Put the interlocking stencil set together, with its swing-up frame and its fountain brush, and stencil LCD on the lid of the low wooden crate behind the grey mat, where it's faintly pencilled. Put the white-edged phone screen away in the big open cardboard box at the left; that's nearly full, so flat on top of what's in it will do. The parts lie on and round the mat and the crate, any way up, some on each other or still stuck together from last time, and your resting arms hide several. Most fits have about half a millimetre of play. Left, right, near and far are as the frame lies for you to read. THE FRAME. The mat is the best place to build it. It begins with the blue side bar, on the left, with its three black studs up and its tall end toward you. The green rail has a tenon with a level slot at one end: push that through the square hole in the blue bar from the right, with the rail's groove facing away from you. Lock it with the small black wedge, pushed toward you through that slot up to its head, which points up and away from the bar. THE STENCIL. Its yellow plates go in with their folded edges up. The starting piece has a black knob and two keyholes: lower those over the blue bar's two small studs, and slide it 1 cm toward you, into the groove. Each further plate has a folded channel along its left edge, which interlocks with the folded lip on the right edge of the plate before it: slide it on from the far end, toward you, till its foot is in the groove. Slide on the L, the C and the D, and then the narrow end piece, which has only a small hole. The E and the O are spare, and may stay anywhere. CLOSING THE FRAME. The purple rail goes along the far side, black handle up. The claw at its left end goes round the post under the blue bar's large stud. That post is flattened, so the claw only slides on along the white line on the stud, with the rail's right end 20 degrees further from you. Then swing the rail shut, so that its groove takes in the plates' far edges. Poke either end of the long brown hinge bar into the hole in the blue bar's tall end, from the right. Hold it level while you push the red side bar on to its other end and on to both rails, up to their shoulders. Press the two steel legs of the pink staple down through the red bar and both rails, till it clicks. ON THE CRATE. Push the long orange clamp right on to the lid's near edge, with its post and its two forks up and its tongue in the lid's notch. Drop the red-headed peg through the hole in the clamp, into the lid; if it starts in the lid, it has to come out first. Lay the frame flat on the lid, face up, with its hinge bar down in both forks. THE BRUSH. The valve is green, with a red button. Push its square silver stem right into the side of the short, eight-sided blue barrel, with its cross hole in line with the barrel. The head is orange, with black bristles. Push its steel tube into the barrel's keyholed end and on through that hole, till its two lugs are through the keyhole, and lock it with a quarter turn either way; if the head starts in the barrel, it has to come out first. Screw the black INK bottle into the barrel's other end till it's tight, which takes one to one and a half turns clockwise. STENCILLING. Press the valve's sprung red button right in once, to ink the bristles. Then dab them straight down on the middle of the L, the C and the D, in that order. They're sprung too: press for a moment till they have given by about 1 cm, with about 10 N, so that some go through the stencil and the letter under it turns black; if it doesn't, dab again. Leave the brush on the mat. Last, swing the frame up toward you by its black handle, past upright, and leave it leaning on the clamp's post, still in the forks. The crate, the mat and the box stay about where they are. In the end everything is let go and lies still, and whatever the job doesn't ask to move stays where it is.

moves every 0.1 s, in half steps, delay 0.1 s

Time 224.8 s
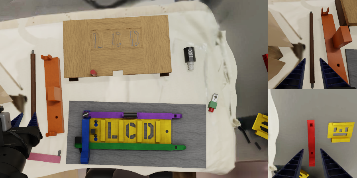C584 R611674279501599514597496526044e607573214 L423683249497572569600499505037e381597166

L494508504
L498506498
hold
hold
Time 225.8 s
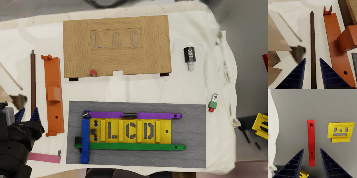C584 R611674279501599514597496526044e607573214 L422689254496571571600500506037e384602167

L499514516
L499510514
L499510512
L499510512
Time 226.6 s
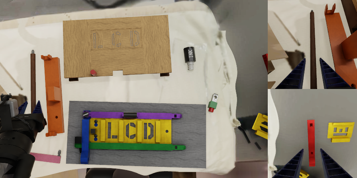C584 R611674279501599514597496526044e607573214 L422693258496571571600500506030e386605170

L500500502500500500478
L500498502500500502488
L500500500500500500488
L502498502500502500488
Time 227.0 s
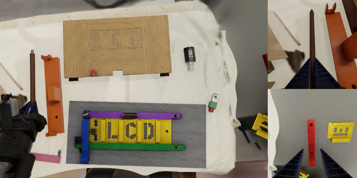C584 R611674279501599514597496526044e607573214 L422693258496571570600500506014e386605171

hold
hold
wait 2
L500468500
L500436500
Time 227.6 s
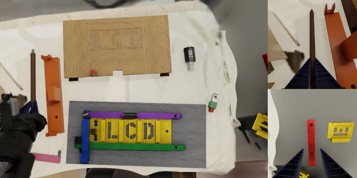C584 R611674279501599514597496526044e607573214 L422692258496571570600500505014e385604171

L522414491498512500490
L545410476492524502490
L560412469490532504490
L566418469490536502490
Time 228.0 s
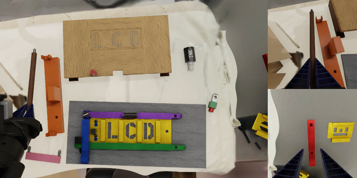C584 R611674279501599514597496526044e607573214 L427676254502574567600502494014e378592174

L566434467490536502490
L563442471492536502490e489454521
L564458469494536500490e493468516
L561468471496536500490
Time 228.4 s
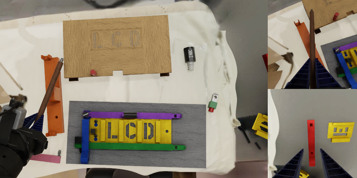C584 R611674279501599514597496526044e607573214 L442662247520579557594502465014e375580181

L564484465494538500490
L564492467496538498490
L560496467496536498490
L560496467498536498490
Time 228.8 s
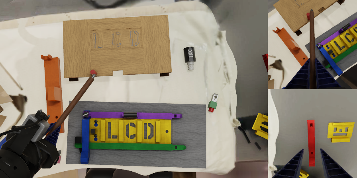C584 R611674279501599514597496526044e607573214 L453660240534581548582500443014e374577184

L562496467500536498490
L564498465498534496490
L564498465500534494490
L562498465502536494490
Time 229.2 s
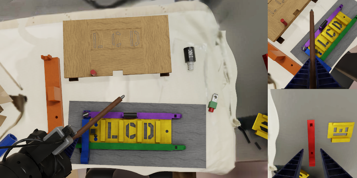C584 R611674279501599514597496526044e607573214 L465660233546581536564498423014e376579189

L560504465500536494490
L562508469502534492490
L560520469502534490490e517540515
L558530467502534490490
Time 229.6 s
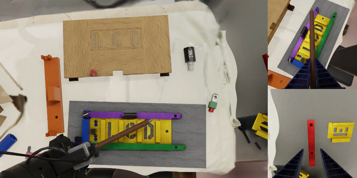C584 R611674279501599514597496526044e607573214 L478661225558578523540497409014e378585193

L533522484502518494490
L531526483502516494490
L543538476504526492490
L537536476500522492490
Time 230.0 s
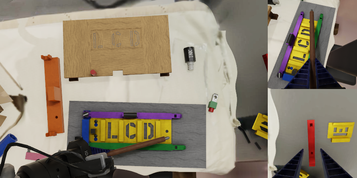C584 R611674279501599514597496526044e607573214 L487667220566574513523497403014e382591196

L533536482502518492490
L535538484504518492490
L531536481502516494490
L523528487502512496490
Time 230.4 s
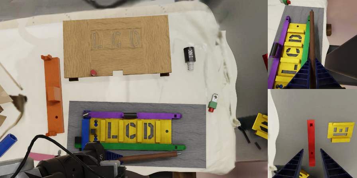C584 R611674279501599514597496526044e607573214 L494675216571570505508499400014e386597199

L512526493500508498490
L506524498
L504522500
L504518498500502498490
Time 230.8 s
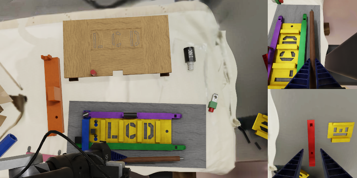C584 R611674279501599514597496526044e607573214 L497680214572569501503499400014e389600202

L502516498
L502514500
L504512500
L504514498500502498490
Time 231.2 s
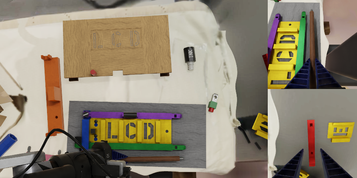C584 R611674279501599514597496526044e607573214 L497683214573569501502499400014e390601202

L502510498
L502504500
hold
hold
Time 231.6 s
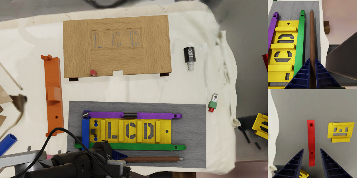C584 R611674279501599514597496526044e607573214 L497685214573568500501499400014e391601203

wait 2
L496502498502502498490
L490504494502504498490
L490506496
L490502500
L486500501
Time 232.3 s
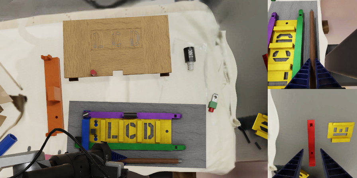C584 R611674279501599514597496526044e607573214 L496685213574568499499500400014e390600203

L486500501
L488500501
L486502499
L484502499
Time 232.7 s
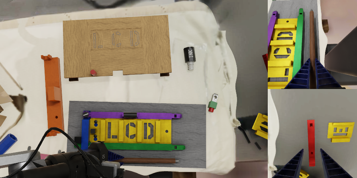C584 R611674279501599514597496526044e607573214 L494685213574568499499500400014e389599203

L490502502
L496500500
hold
hold
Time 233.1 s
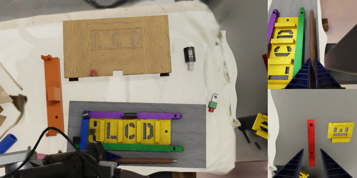C584 R611674279501599514597496526044e607573214 L493685213574568499499500400014e389597203

L494500500500502500490
L488502497
L490502498
L496502500
hold
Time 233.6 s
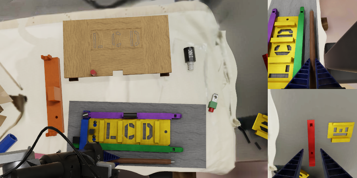C584 R611674279501599514597496526044e607573214 L491685213574568499498500400014e388596204

hold
R472502493498502500460
R443504483498506500460
R427504478498504500471
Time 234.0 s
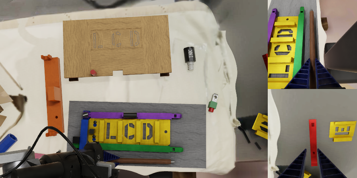C584 R608674278501599513597496523019e607573214 L491685213574568499498500400014e388596204

R455502488498500500491
R455500488498500500500
R443502483498506500500
R425504480498504502500
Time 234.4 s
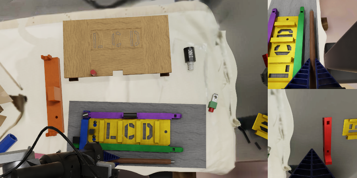C584 R597675274502599512598495520000e607572214 L491685213574568499498500400014e388596204

R453502488
R453502486498500500500
R443502481496504498500
R425504478496504502500
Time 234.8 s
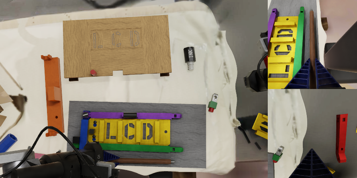C584 R586676271503599510598496517000e606572216 L491685213574568499498500400014e388596204

R455502488e494514506
R457502488498502500500e492516506
R441502483498504500500
R423504478498502502500
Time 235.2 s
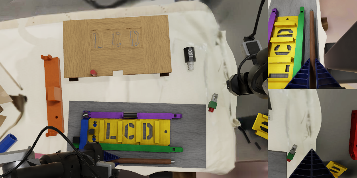C584 R575676268503600508599496513000e603575218 L491685213574568499498500400014e388596204

R455500488
R455502486498502500500
R443502483496506498500
R425504478496504500500
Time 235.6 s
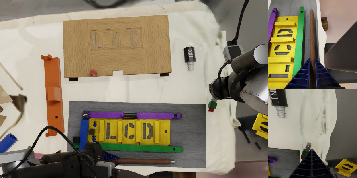C584 R564677264503600507599496510000e600577221 L491685213574568499498500400014e388596204

R457500488
R459502486498502500500
R445502483498504500500
R425504478498504500500
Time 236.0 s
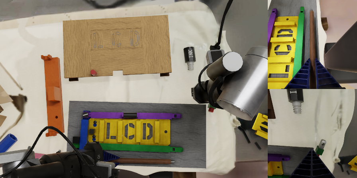C584 R553678261504600505600496507000e595580224 L491685213574568499498500400014e388596204

R457502488e477522511
R457502488498502500500e476522509
R443502483498506500500
R427502478498504502500
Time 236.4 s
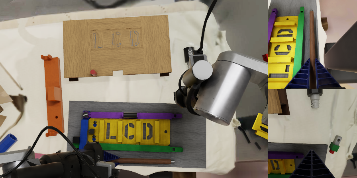C584 R542678258504600503600495504000e589584228 L491685213574568499498500400014e388596204

R459500488
R459504488498502500500
R451506488498506498500
R447506485
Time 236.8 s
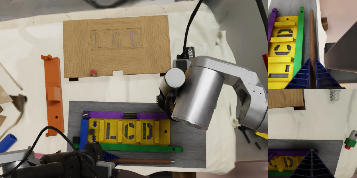C584 R530679254504600501600496501000e582587230 L491685213574568499498500400014e388596204

R462504490498502498500
R476502493
R490512500
R498520500
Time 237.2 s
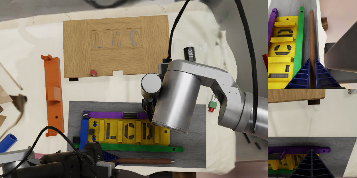C584 R523680252505600500600495500000e576590232 L491685213574568499498500400014e388596204

R498522498
R498518498
R498516500
R498514500
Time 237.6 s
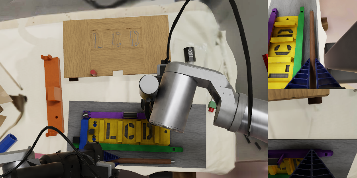C584 R523684252505600500600495500000e574592232 L491685213574568499498500400014e388596204

R498514498500502500500e496516492
R498514498e496516492
R498508498
hold
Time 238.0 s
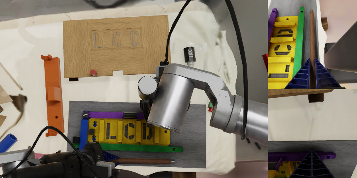C584 R522687252505600500600495499000e574594231 L491685213574568499498500400014e388596204

hold
hold
R500500496
R500500492
R501500488
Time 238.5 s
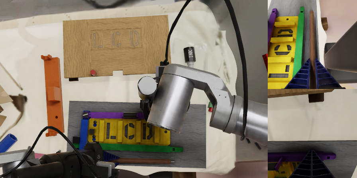C584 R522687251505600500600495499000e574594231 L491685213574568499498500400014e388596204

R501500486
R503500486
R503500486
R502500490
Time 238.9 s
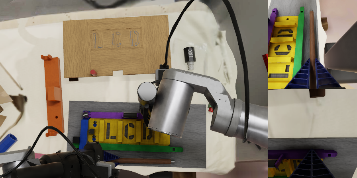C584 R522687249504600501600496499000e575595231 L491685213574568499498500400014e388596204

R502500492
R504500496
R504502496
R502502496
R502500496
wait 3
R502468510
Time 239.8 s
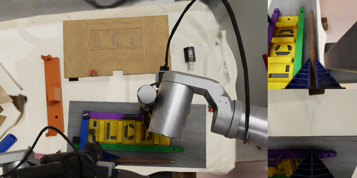C584 R522687248505600500600495499000e575594231 L491685213574568499498500400014e388596204

R501436522
R524422533506504502540
R553426527510506502540
R567448517510508500529
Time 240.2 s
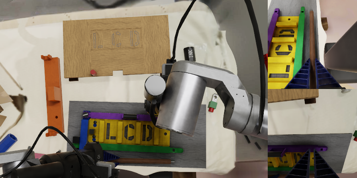C584 R529674252505600502600495495031e581587231 L491685213574568499498500400014e388596204

R559464513510508500509
R562474511508510500500
R536484510506506502500
R536484508506506502500e533492476
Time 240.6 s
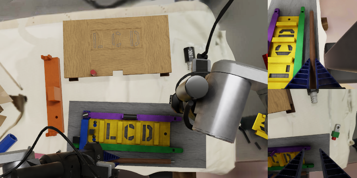C584 R540668254506600507599495490040e592581226 L491685213574568499498500400014e388596204

R552476508508506502500e544486466
R567472513510508500500
R536484510506504500500
R536484508506504500500
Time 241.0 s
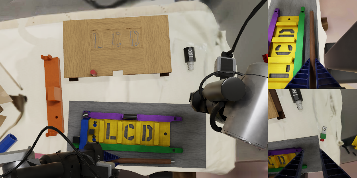C584 R550664255506599511599496484040e601578220 L491685213574568499498500400014e388596204

R552478510508508502500
R561474513508510502500
R536482508506504502500
R530486507506502500500
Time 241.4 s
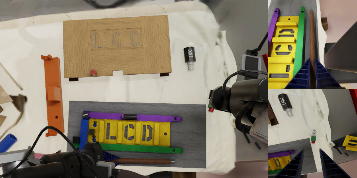C584 R561660257505599515598498479040e607572214 L491685213574568499498500400014e388596204

R530486507506504500500
R530486507506504500500
R522490507504502502500
R518492507
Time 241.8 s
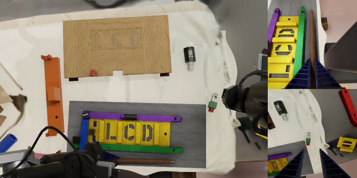C584 R567658258506598518597499477040e610569209 L491685213574568499498500400014e388596204

R516492507504502500500
R514492507
R512492507502502500500
R512492507502502502500
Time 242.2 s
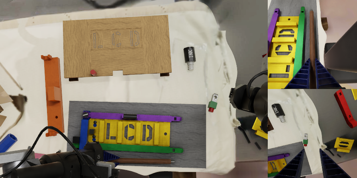C584 R570657258506598519597499475040e612567207 L491685213574568499498500400014e388596204

R514494507
R508496506
R502498506
R500498506
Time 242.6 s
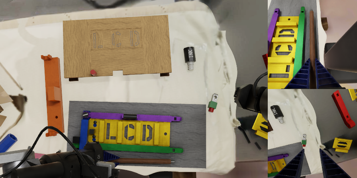C584 R572656258505598519597500474040e613565206 L491685213574568499498500400014e388596204

R498498506
R498498504
R498498504
R500498504
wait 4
R525510513500492498500
R549522526498482498500
R563530527496482498500
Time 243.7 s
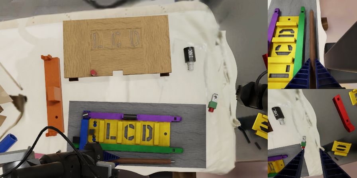C584 R575657261504598520598500480040e613565206 L491685213574568499498500400014e388596204

R543520516498490498500
R543520516496490498500
R553526523496482498500
R563530527496482498500
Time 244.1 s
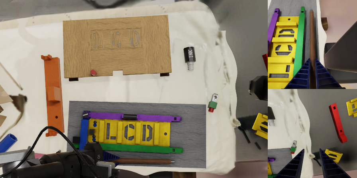C584 R585661266503598519600498493040e613567205 L491685213574568499498500400014e388596204

R539520516496488498500
R541520518498490498500
R549526522496482498500
R559528525496482498500
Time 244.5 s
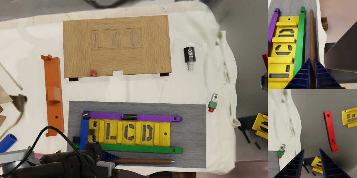C584 R597666271503599517600496507040e612570207 L491685213574568499498500400014e388596204

R541520518498488500500
R535516516498492500500
R529518513496490500500
R527514513498492498500
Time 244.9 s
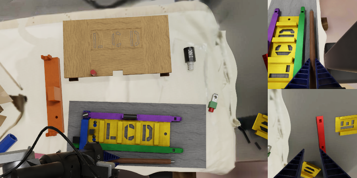C584 R604670275502599516599496516040e610573209 L491685213574568499498500400014e388596204

R523510511498494498500
R518508509498494500500
R514508505500496500500
R514506505500496500500
